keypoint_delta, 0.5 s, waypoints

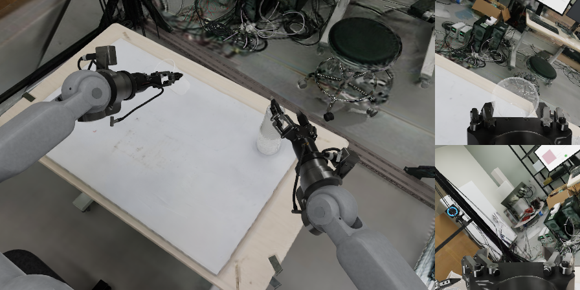R 164 729 568, -22 10 97, 78 62 11, 87. L -127 773 699, 50 55 66, 86 -42 -30, 65. Camera 1004, 0 85 53, 100 0 0

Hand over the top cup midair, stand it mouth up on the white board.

R503526487478549490524473506 L356552554423571517409522477
